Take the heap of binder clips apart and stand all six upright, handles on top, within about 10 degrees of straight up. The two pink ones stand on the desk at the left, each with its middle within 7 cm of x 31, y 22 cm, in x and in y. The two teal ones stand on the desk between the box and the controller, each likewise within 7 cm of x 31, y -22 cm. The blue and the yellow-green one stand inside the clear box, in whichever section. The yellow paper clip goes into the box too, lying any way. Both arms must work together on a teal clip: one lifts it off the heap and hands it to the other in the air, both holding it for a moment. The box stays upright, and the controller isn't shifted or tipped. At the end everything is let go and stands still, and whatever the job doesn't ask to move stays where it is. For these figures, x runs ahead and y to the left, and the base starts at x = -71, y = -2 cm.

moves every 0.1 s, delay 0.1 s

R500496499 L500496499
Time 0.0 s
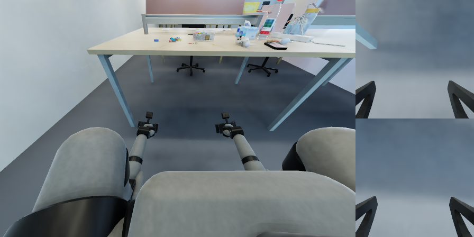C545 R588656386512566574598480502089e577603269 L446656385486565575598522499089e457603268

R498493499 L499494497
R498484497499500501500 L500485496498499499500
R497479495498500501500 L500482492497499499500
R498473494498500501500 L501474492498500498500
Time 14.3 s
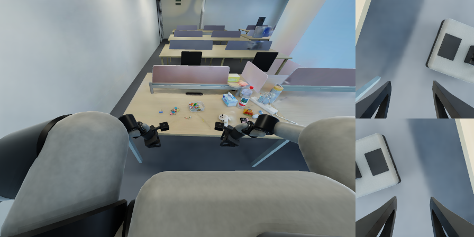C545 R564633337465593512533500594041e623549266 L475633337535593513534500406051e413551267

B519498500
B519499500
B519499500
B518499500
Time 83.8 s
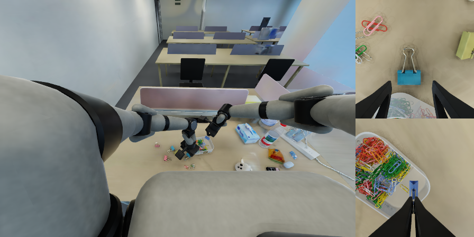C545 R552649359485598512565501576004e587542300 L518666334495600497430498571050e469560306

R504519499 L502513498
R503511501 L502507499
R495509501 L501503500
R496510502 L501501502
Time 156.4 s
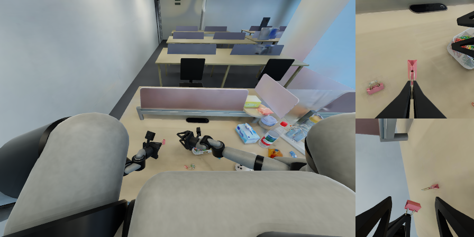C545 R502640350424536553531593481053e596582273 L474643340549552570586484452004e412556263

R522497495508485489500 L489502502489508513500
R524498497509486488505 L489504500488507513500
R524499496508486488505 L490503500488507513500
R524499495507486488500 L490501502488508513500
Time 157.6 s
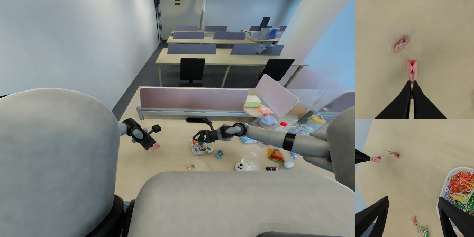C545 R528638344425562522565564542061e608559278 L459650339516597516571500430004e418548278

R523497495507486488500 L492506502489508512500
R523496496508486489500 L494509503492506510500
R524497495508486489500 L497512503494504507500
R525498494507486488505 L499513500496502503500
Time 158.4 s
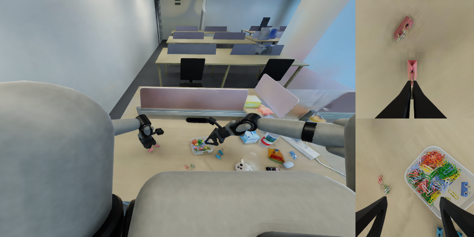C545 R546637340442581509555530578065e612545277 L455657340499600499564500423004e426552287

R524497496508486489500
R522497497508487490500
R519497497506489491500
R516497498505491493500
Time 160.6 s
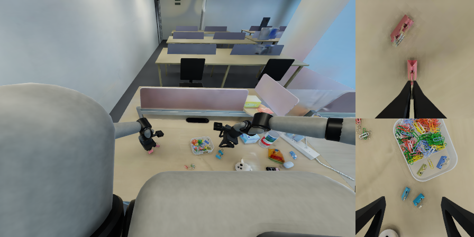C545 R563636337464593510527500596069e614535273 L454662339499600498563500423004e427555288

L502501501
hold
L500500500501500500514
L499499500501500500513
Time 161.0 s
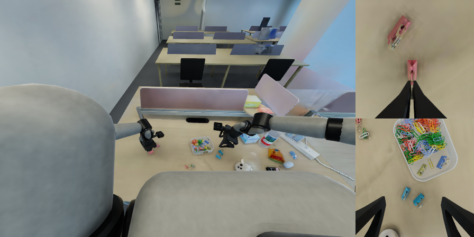C545 R563636337464593510527500596069e614535273 L455663339499600498563499422005e428556288

L499499500501500500509
hold
L498499500
hold
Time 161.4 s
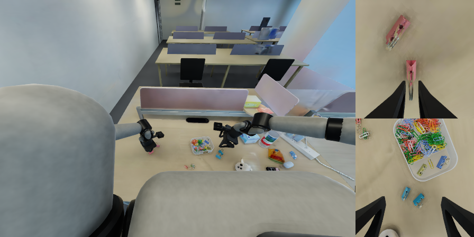C545 R563636337464593510527500596069e614535273 L455664339499600498563499423016e428556288

hold
hold
L501496500
L501493500
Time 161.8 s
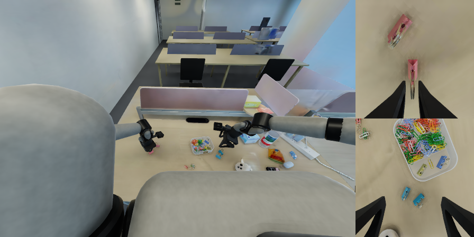C545 R563636337464593510527500596069e614535273 L454663339499600499563500422016e427556288

L500486500
L499479501500501500500
L497475502501503498507
L497475500502505496507
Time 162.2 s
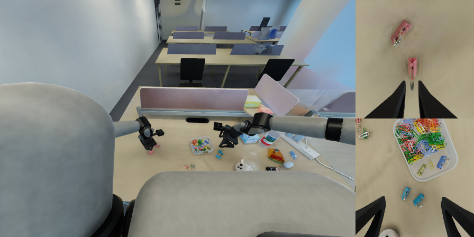C545 R563636337464593510527500596069e614535273 L456659340500600501562500422016e426553287

L498479497502509493516
L499480498503511491513
L497481499505512491519
L496481499505513491514
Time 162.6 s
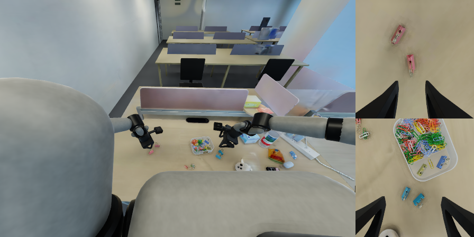C545 R563636337464593510527500596069e614535273 L456650340512599505551498414036e421543282

L497482497504513490519
L497482498504513490513
L497484498504511492519
L497487497503510493514
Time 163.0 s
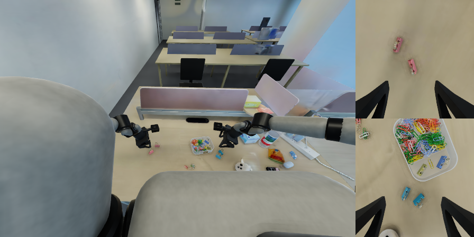C545 R563636337464593510527500596069e614535273 L456643340528595509534499406059e416536276

L499491496502507495508
L498494497501504498500
L499497498
L500499498
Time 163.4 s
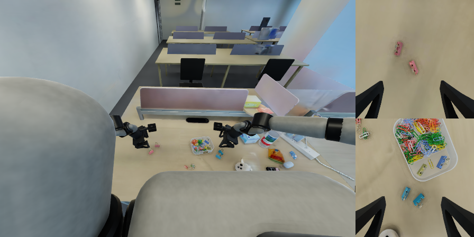C545 R563636337464593510527500596069e614535273 L456640339535593511526501404070e415534273

L500499498
L500499498
hold
hold
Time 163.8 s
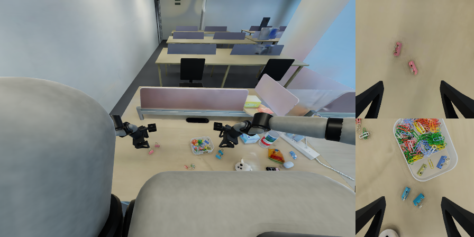C545 R563636337464593510527500596069e614535273 L456639339535593510526501403070e415534273

hold
hold
hold
hold
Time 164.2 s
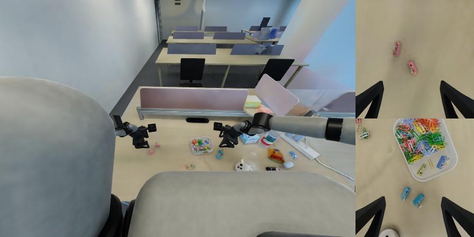C545 R563636337464593510527500596069e614535273 L456639339535593509525500403070e415534273

hold
hold
hold
hold
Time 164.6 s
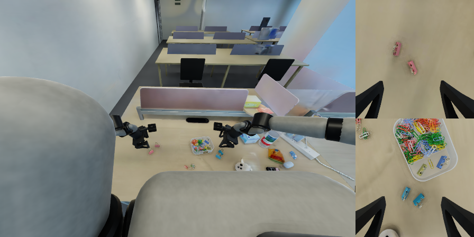C545 R563636337464593510527500596069e614535273 L456639339535593509525500403070e415534273

hold
hold
hold
hold
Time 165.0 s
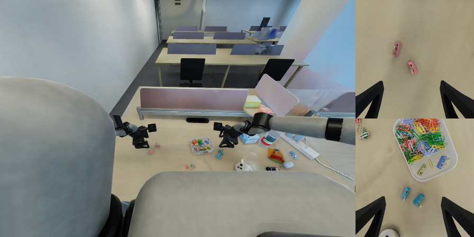C545 R563636337464593510527500596069e614535273 L456639339535593509525500403070e415534273

done
